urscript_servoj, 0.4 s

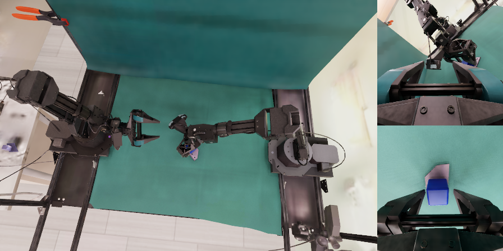R joints 0 30 0 1 61 45, -12 -11 33, 0 -3 -100, 72 -69 2, 60. L joints 0 -12 79 0 -67 45, 4 148 185, 1 -100 0, -70 -1 -71, 60. Camera -301 -4 1026, 37 2 -93, 10 -99 2
servoj([0.0017, 0.5249, 0.0052, 0.0088, 1.0633, 0.7777]) # right
rq_move(6) # right
servoj([0.0010, -0.2149, 1.3858, 0.0003, -1.1703, 0.7887]) # left
rq_move(5) # left

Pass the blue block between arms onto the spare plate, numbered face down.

servoj([0.0083, 0.4158, -0.0240, 0.0090, 1.1870, 0.7800]) # right
rq_move(1) # right
servoj([0.0020, -0.2046, 1.3891, 0.0038, -1.1782, 0.7878]) # left
rq_move(0) # left
